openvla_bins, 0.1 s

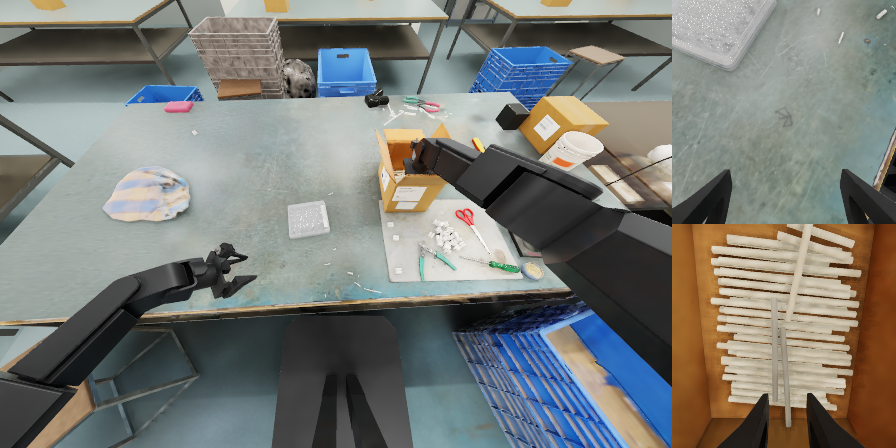R 284 -166 719, 0 35 94, 100 -3 1, 23. L -251 125 535, 58 1 81, 57 71 -42, 66. Base. Camera 637, 0 -50 -86

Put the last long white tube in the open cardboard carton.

127 128 128 128 128 128 62 128 128 128 128 128 128 172 128 128 128
